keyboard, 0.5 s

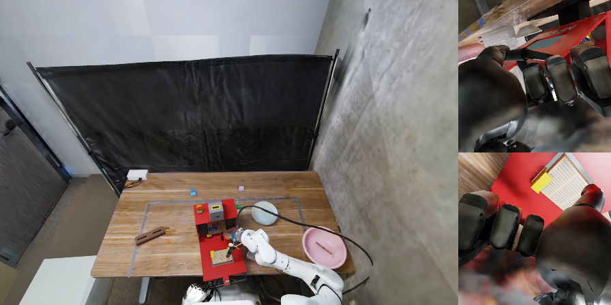R 0 1177 467, -26 93 -26, 24 -20 -95, 86, tips -8 -110 247, -8 -211 247, 13 -140 144, 30 -147 140, 45 -146 122. L -73 1268 304, 63 53 57, -7 -69 72, 13, tips -36 147 235, -37 168 234, -17 145 148, 0 151 137, 18 158 128. Camera 1340, 0 71 71, 100 -1 0

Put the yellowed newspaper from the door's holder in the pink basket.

R> a13 f25 s12 z2 index 0 -1 0 L> x13
